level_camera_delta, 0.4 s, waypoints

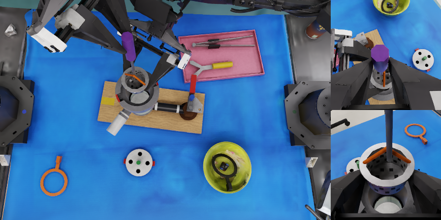R -43 448 163, -46 38 -80, -86 1 50, 45. L -53 305 168, 61 69 -38, -50 -4 -87, 16. Camera 668, 3 98 21, 100 -3 0

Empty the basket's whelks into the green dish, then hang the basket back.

R500500500500500500455 L501495500500501499484
